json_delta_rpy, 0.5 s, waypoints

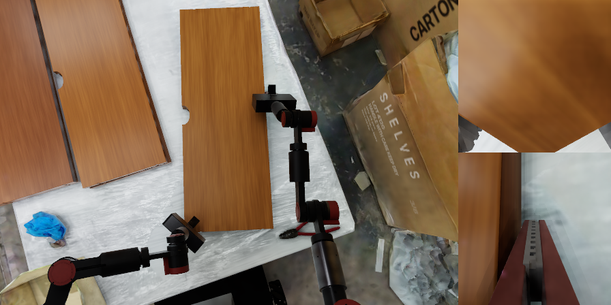R 672 -461 26, 55 -7 -83, -25 -97 -9, 0. L 264 -38 21, 0 1 -100, -84 -55 0, 51. Camera 326 -212 1191, 14 -4 -99, -28 -96 0

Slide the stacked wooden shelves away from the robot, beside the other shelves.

{"right": {"position": {"x": 21.9, "y": 12.2, "z": 1.3}, "rotation": {"roll": -0.4, "pitch": -3.4, "yaw": 2.8}}, "left": {"position": {"x": -3.7, "y": -14.2, "z": 2.4}, "rotation": {"roll": -1.0, "pitch": 0.0, "yaw": 2.0}, "grip": 0.69}}
